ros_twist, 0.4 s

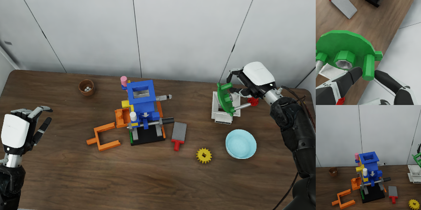R 588 -274 212, 18 41 -90, 78 50 38, 17, tips -1 137 179, -6 172 175, -16 123 108, -30 128 112, -51 130 118. L 407 321 248, 66 -46 -59, 54 -26 80, 20, tips 45 142 167, 43 180 163, 39 129 100, 54 131 101, 76 130 103. Camera 102 -56 1005, 44 4 -90, 8 -100 0

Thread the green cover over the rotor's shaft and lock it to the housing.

right_twist: {linear: {x: 0.002, y: 0.105, z: 0.017}, angular: {x: 0.42, y: 0.13, z: 0.09}}
right_gripper: {position: 0.000}
right_thumb: {thumb_x: 0.000, thumb_y: 0.000, thumb_z: 0.000}
right_index: {index_x: 0.000, index_y: 0.000, index_z: 0.000}
right_middle: {middle_x: 0.000, middle_y: 0.000, middle_z: 0.000}
right_ring: {ring_x: 0.000, ring_y: 0.000, ring_z: 0.000}
right_little: {little_x: 0.000, little_y: 0.000, little_z: 0.000}
left_twist: {linear: {x: 0.000, y: 0.000, z: 0.000}, angular: {x: 0.00, y: 0.00, z: 0.00}}
left_gripper: {position: 0.025}
left_thumb: {thumb_x: 0.000, thumb_y: 0.000, thumb_z: 0.000}
left_index: {index_x: 0.000, index_y: 0.000, index_z: 0.000}
left_middle: {middle_x: 0.000, middle_y: 0.000, middle_z: 0.000}
left_ring: {ring_x: 0.000, ring_y: 0.000, ring_z: 0.000}
left_little: {little_x: 0.000, little_y: 0.000, little_z: 0.000}
